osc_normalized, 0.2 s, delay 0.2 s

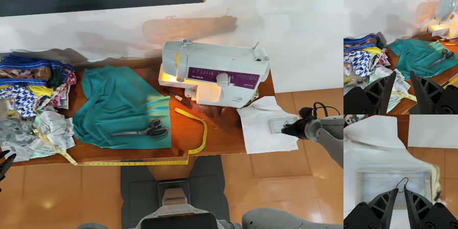R 298 -494 66, 26 2 -96, 4 -100 -1, 17. L 259 502 266, 70 -42 -58, -51 -86 1, 29. Camera 176 0 929, 24 -2 -97, -9 -100 0

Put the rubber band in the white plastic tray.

[0.002, 0.000, 0.000, 0.001, 0.014, -0.001, 0.23, 0.000, 0.000, 0.000, 0.000, 0.000, 0.000, 0.29]
